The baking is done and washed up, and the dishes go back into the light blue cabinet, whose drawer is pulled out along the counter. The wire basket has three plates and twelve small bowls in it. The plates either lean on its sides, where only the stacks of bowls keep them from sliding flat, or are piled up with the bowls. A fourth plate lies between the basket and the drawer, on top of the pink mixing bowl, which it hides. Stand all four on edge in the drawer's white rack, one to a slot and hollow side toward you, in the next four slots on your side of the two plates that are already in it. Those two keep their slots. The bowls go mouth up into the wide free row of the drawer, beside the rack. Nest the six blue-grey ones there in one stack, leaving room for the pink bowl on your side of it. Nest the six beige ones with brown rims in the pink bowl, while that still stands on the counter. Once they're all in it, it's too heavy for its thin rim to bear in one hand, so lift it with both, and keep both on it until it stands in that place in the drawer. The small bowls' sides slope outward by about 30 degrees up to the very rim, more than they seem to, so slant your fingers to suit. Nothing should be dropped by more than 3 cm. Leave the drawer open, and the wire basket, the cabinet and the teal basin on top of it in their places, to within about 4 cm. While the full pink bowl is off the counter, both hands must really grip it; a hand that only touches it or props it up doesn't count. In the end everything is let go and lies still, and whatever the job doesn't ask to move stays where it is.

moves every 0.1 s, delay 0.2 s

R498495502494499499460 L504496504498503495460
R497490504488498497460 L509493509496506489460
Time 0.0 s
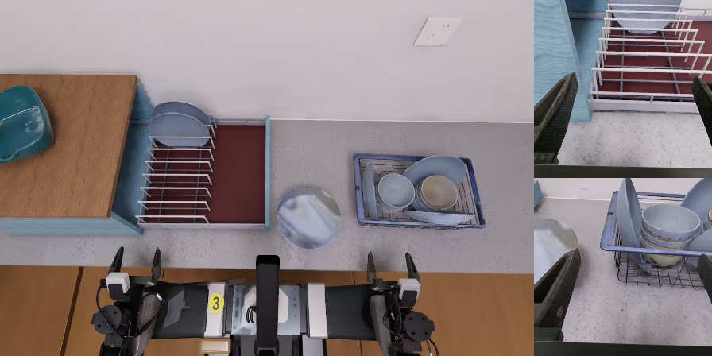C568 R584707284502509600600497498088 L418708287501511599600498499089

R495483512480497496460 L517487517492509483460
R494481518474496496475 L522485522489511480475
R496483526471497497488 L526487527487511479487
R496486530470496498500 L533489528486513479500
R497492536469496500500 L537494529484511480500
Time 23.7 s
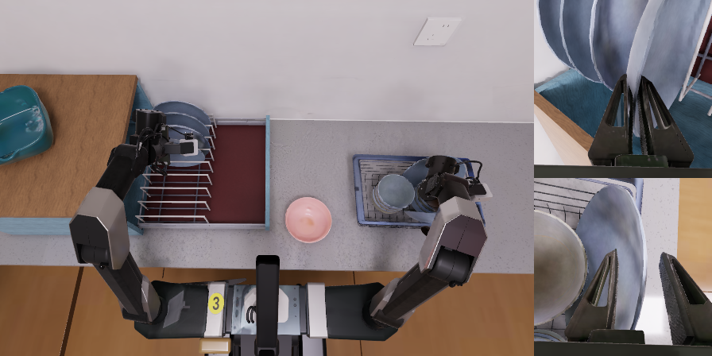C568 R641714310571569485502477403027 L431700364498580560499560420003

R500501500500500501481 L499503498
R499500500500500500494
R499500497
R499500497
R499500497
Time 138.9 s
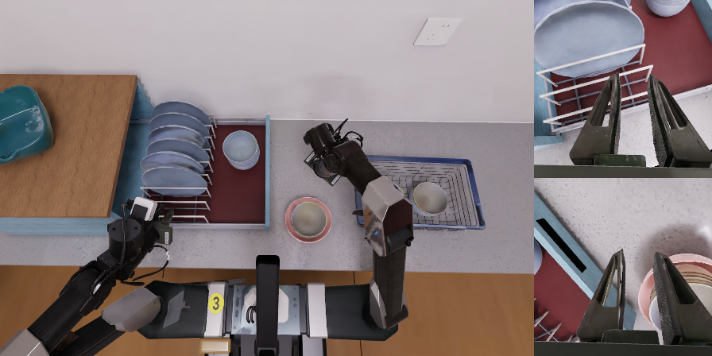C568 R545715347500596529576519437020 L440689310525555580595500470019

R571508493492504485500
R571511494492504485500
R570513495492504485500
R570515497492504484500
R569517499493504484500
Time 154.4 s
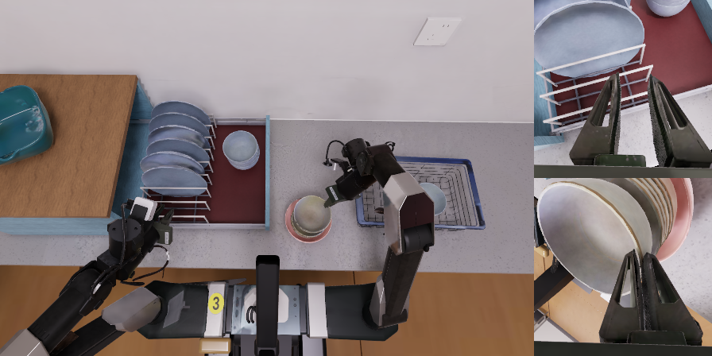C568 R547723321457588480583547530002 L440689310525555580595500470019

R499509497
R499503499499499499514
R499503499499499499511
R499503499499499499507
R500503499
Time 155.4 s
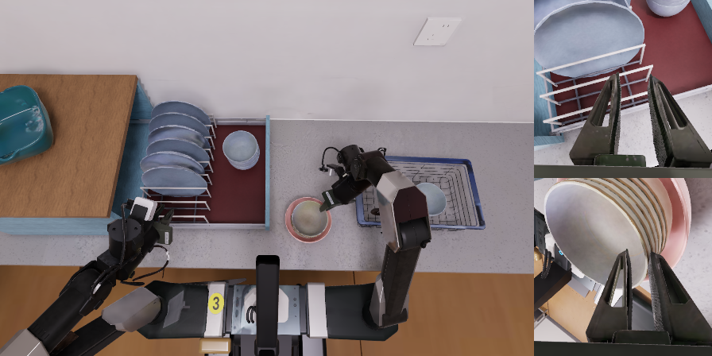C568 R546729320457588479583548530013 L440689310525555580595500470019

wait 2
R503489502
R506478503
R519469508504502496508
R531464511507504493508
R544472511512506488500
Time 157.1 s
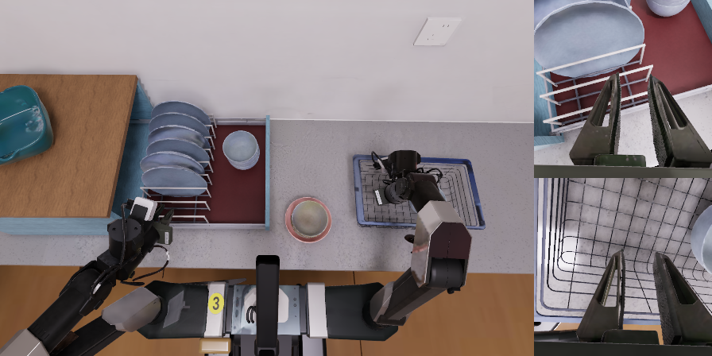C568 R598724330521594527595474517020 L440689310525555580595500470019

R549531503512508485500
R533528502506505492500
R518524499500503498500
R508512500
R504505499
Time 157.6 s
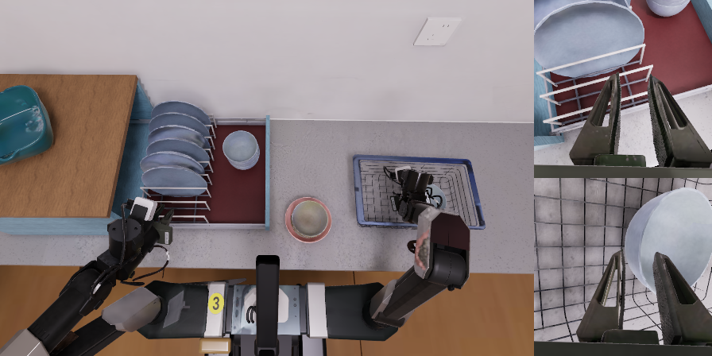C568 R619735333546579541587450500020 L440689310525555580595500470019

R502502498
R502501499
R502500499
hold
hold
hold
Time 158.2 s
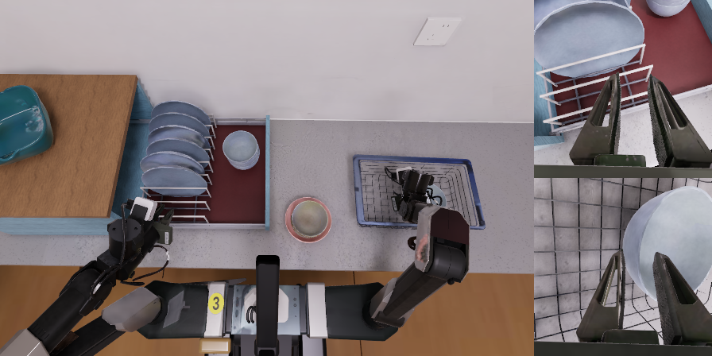C568 R621737333546579540586450500020 L440689310525555580595500470019

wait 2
R503506501500500501500
R506512503500501503500
R506512502499501502492
R504509501499501501492
R501503501500500500483
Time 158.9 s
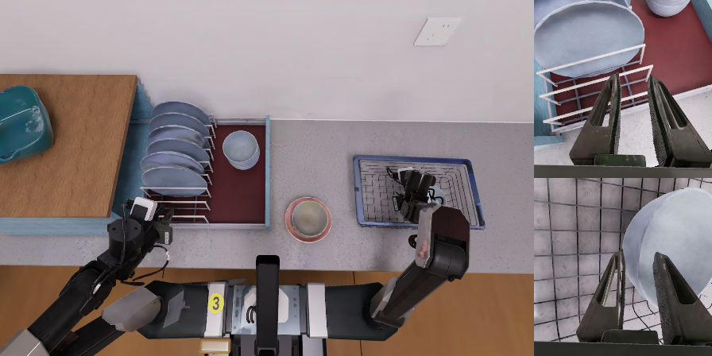C568 R622739334545580540587451499018 L440689310525555580595500470019

R500500501500500500487
hold
R500498500
R500490500
R499482500
R500469501
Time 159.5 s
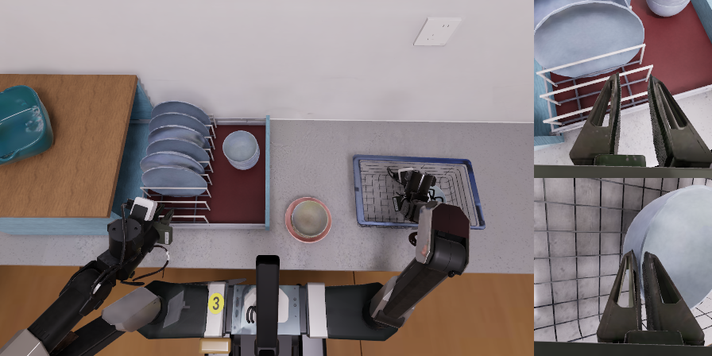C568 R623741334544581539588452500004 L440689310525555580595500470019

R502456505503500499497
R503449507505500498497
R503448506505500498497
R502457504504500498497
R502465504504500498497
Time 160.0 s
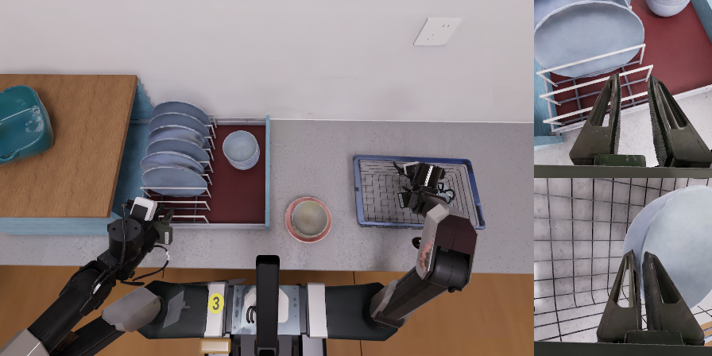C568 R622728332543583536589454502004 L440689310525555580595500470019

R501479503503500498497
R502488503503501499497
R501493502
R501494502
R501494502
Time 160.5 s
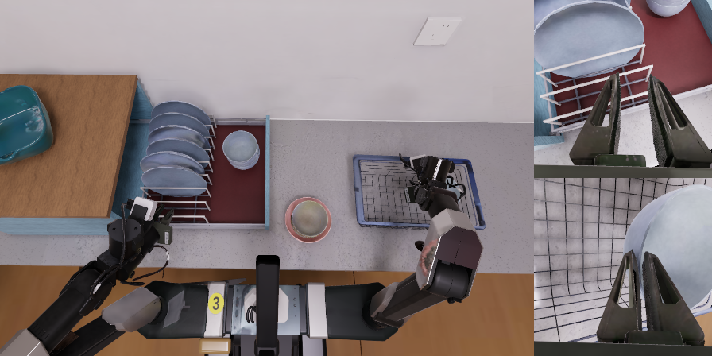C568 R622719333543582538588453501004 L440689310525555580595500470019

R501494502
R501494502
R501496501
R501498501
hold
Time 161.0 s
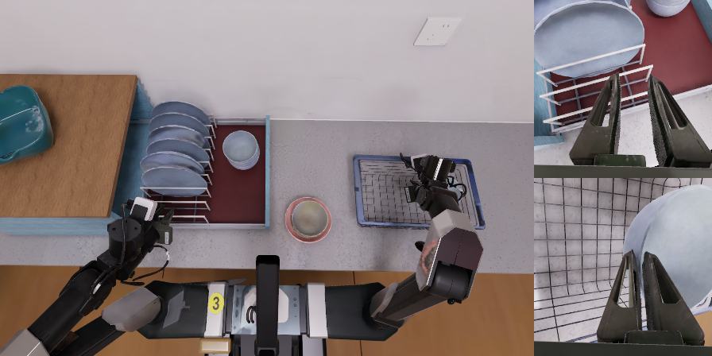C568 R622718333544581539588453500004 L440689310525555580595500470019

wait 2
R488491502500495499497
R475482504501491499497
R455469509502484500497
R443462511503480500497
R435461512504477500497
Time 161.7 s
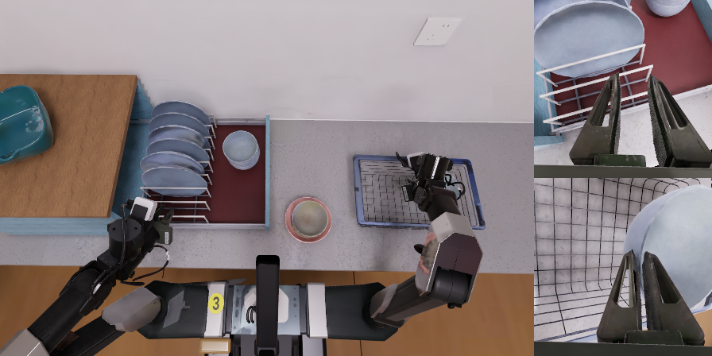C568 R617714334542581542588452506004 L440689310525555580595500470019

R433463512504476500497
R431467511503476500497
R430470511503476500497
R428476511502475500497
R427482512502474499497
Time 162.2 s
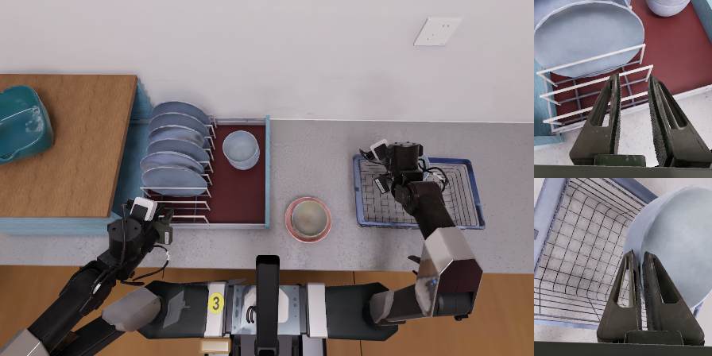C568 R588696341524578558580450533004 L440689310525555580595500470019

R426489512502474499497
R424494512501474499497
R423500511500474499497
R423505511501474499497
R423512511501474499497
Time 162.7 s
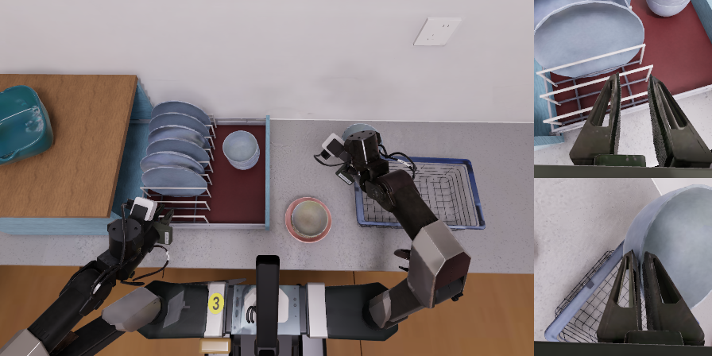C568 R555686347499573568560446559004 L440689310525555580595500470019

R424516511501475499497
R425522511501476499497
R425527510501476499497
R427532509500476499497
R428535509500476499497
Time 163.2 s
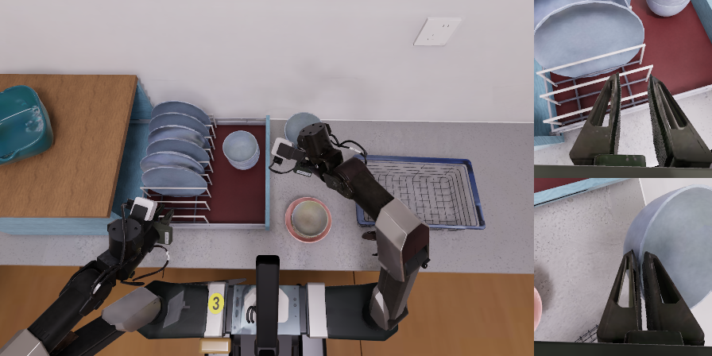C568 R521690353472570565530442576004 L440689310525555580595500470019

R430538510501477498497
R430542510501478498497
R447552505497483497497
R464561501494489495497
R484557499492494493497
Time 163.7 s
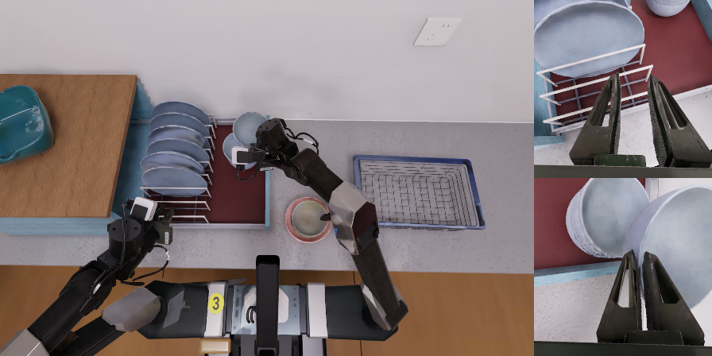C568 R489702359450568553499438579004 L440689310525555580595500470019

R493546498493497494497
R496525497496498497497
R497510498
R498501498499499500514
R498500498499499500509
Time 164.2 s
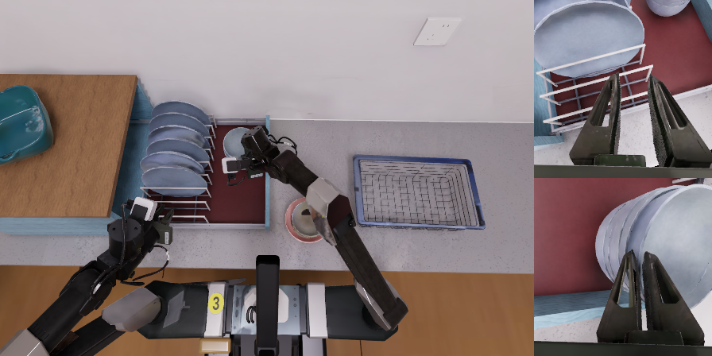C568 R483721360452576543489446583004 L440689310525555580595500470019

R498502498499499500505
R499507497
R499506497
R500504498
R500502499
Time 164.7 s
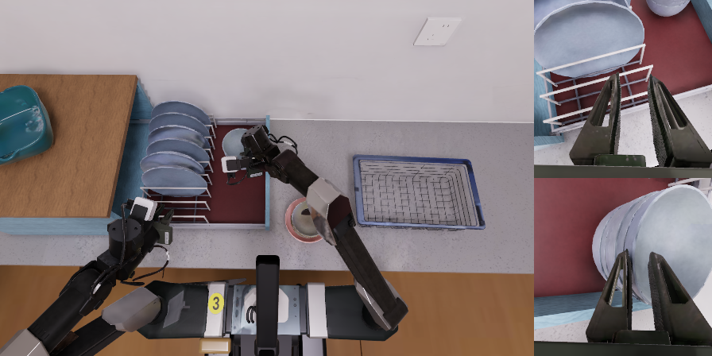C568 R483720360451575544490445583013 L440689310525555580595500470019

R500502499
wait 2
R501491499501500501508 L512505498500505502493
R501482499502500502508 L524510496500510505493
R508471496501501504496 L542518493499518509500
R515462494499502505494 L553524492499523512500
R536476488490504505500 L559527490499525513500
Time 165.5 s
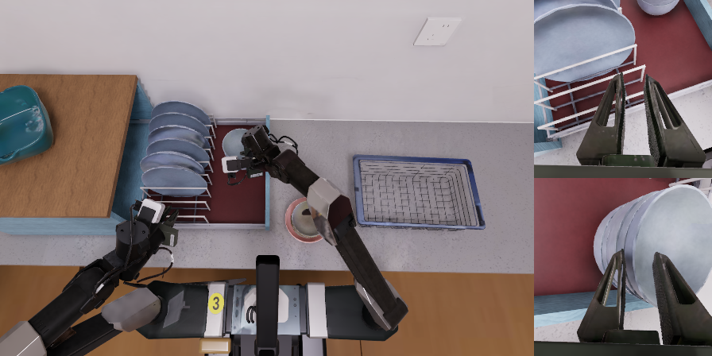C568 R483718359450575543490445583018 L446690309530555578592505462013

R554494486482506505500 L558527490499524513500
R567506485477508502500 L557527490499524513500
R567506485477509502500 L556527490499523513500
R565506485477509503500 L556526490499523513500
R564508485477508503500 L557524491499523512500
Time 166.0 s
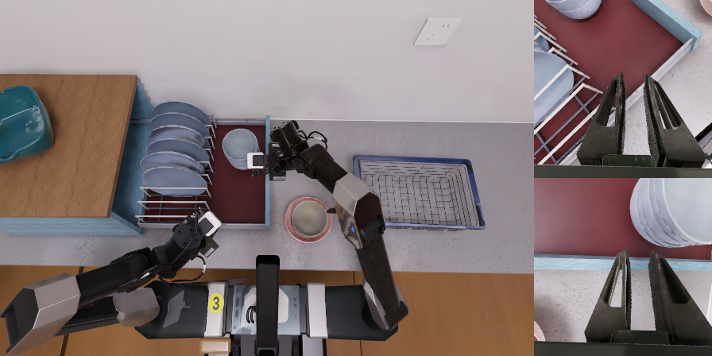C568 R502715350446580525498469595013 L472702304545563563567523429013

R564510485477508502500 L557523492499522512500
R564512484477508501500 L557524492500522512500
R564512484476509502500 L557524491500523512500
R563512485476509502500 L556524491499522512500
R552512489480508501500 L556524491499522512500
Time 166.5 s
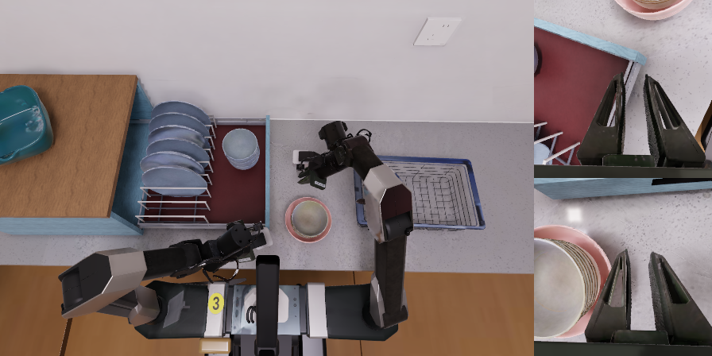C568 R531720340442582497508510599013 L500713299552573544527534410013

R540512492484506500500 L557524491500522512500
R521507497491503500500 L546520493500518510500
R508504500497502500500 L536516494499513507500
R502502501 L519507497500507503500
L508502499
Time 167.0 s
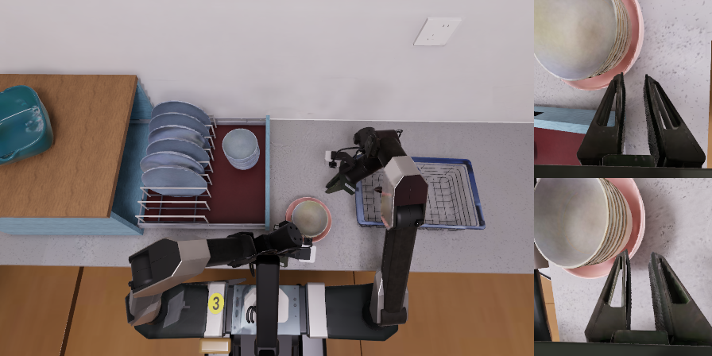C568 R549724335440577481516535592013 L524724295549583526487536408013

L501499499
hold
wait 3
R494508499 L504506500
R488515498 L506512502
R486516497 L507516502
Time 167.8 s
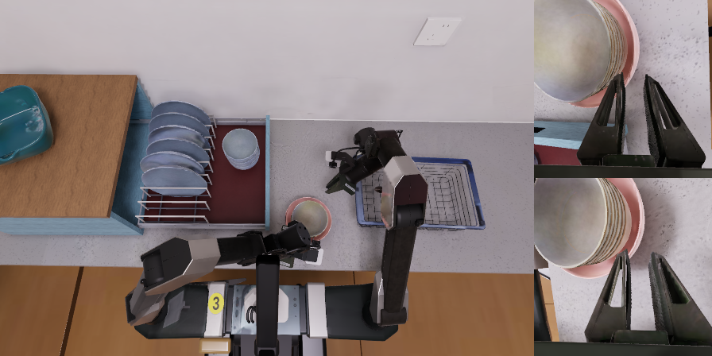C568 R549724335440577481516535592013 L527725294549584524483536408013

R490509497 L503513501
R492507497 L502511502
R492508498 L502510502
R492508497 L502510502
R493506498 L501510502
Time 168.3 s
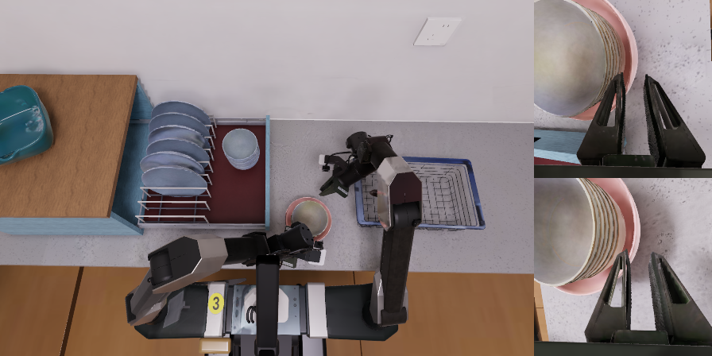C568 R545730335439577482517535592013 L530729294550584524483536408013

R494506498 L501509502
R493506498 L502508503
R493506498499500501500 L502509503
R494505498 L501508503
R497504499 L500505503
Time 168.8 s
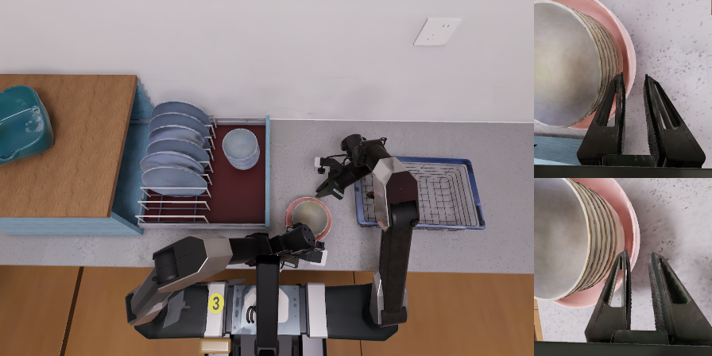C568 R543733334439577482517535592013 L531732294549584524483536408013

R498502499 L499503502
R498501499 L499502502
R498501499 L499502502
L499502502
L499502501
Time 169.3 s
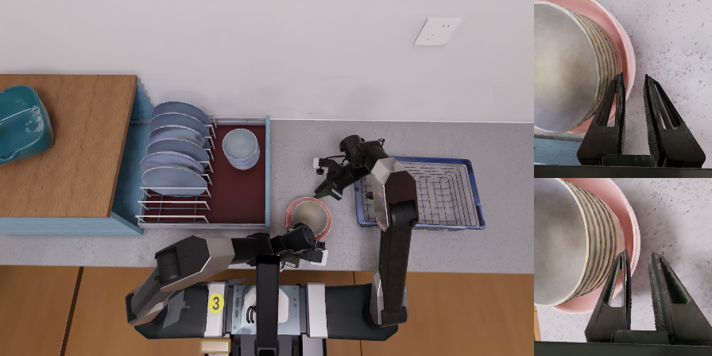C568 R542734334439577482516535592013 L532733295549584524483536408013

hold
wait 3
R497503499 L501505502499499500500
R494507497 L502509504
R492509496 L503512504
R493509497 L504511502
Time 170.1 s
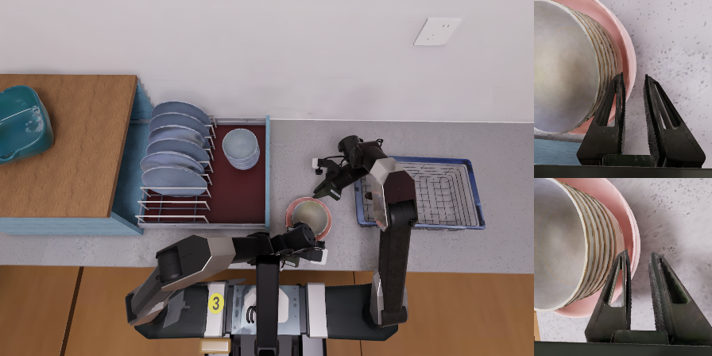C568 R541735334439577482517535592013 L532735296549584523483536408013

R495506498 L503506501
R496506498 L502505501
R496506498 L503505501
R496506498 L504506501
R498504499 L503504501
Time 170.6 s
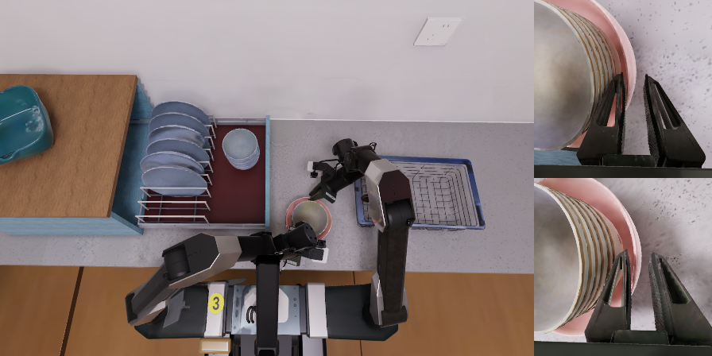C568 R538739333439577482516535592013 L533739297549584523484535408013

R498503498 L502503501
R498503497 L502502502
R498501496 L502500502
R500499498 L502499502
R501498499501500499487 L502497502501500500486
